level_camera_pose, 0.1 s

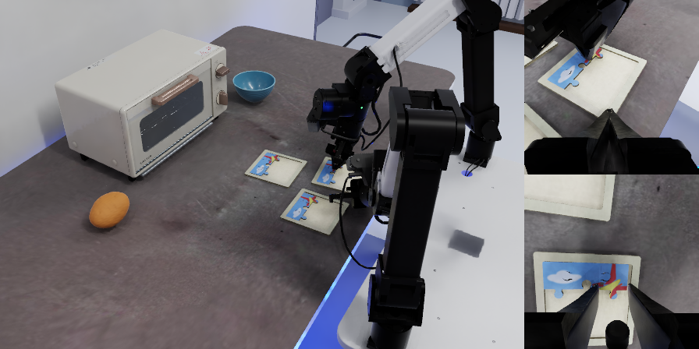R 179 738 1020, -13 98 14, 34 -9 94, 31. L 216 743 917, -11 57 81, 99 0 14, 0. Camera 758, 0 61 80, 100 0 0
R545685505487598514534491594031 L554686479489557581599500514000

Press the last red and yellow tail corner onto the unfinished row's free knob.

R545683505484598515534491593040
